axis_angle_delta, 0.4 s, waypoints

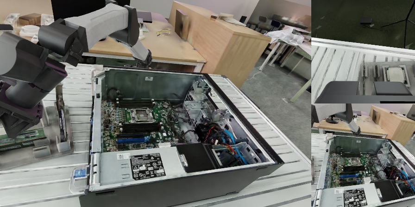R 607 -98 100, 56 -46 -69, -72 -68 -12, 0. Camera 764 221 464, -77 -10 -62, -29 93 22

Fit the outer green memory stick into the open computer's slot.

position: -7.2 2.6 12.4; rotation: 0.48 -0.60 -0.64 8.7
